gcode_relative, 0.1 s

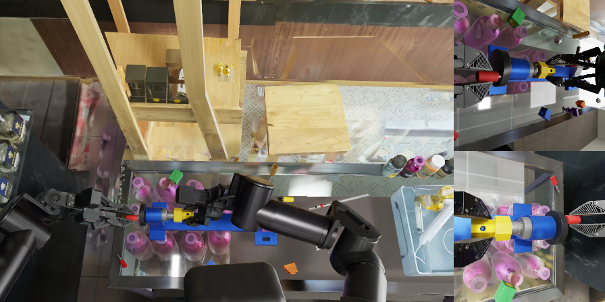R 359 112 92, -1 51 -86, 100 0 0, 28. L 342 291 111, 1 -70 -71, -100 -1 0, 17. Camera 52 12 1342, 39 -1 -92, 2 -100 2

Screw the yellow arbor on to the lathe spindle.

T1 G91 G1 X-0.1 Y1.0 Z-0.2 A0.0 B0.0 C0.0 S0.0
T2 G91 G1 X0.0 Y0.0 Z0.0 A0.0 B0.0 C0.0 S0.0
